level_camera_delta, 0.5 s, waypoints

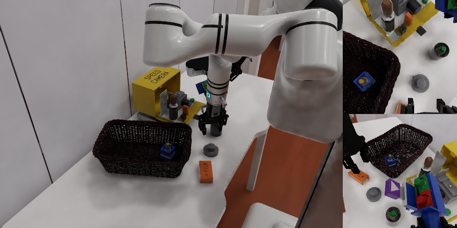R 186 545 979, -57 77 -30, -55 -9 83, 28. L 127 593 750, 2 97 25, 97 -8 25, 45. Camera 731, 0 58 81, 100 0 0

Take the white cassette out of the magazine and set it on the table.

R500500500500500500472 L500409580487482496477
